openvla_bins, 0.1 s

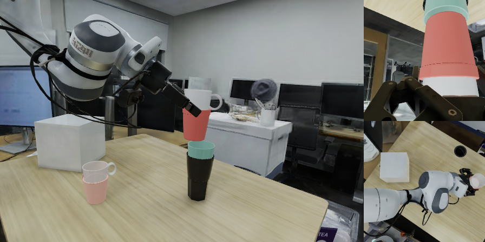R 42 -25 538, 78 63 8, 5 -18 98, 76. Camera 336, 5 -98 -21

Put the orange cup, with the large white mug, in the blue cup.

130 130 128 128 129 129 105
